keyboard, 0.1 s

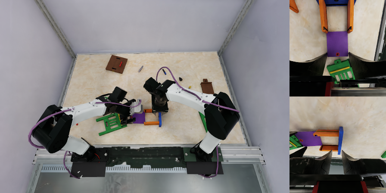R 57 783 324, -5 99 14, 100 4 2, 33. L -100 825 321, 63 78 2, 1 1 -100, 77. Camera 862, -2 88 48, 100 3 0

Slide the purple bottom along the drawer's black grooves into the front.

R> x1 L> x12
